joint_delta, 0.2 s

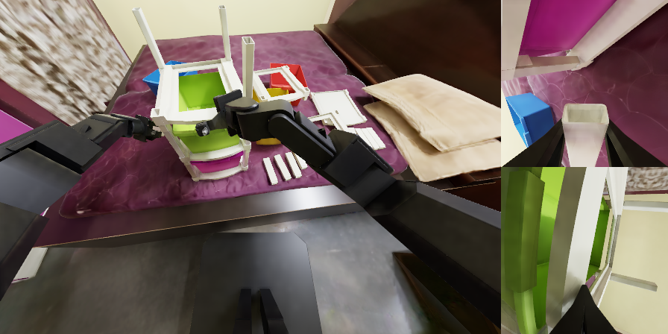R joints -46 7 55 -103 23 47 47, 583 112 408, 76 53 -38, 32 21 92, 0. L joints 52 -42 -58 35 -47 -23 36, 705 463 192, 59 -27 -76, -71 27 -64, 38. Torso joints 120. Base. Camera 220 26 686, 50 0 -87, 0 -100 0

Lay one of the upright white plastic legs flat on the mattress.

R511505508512499505502500 L501542472415465587520462
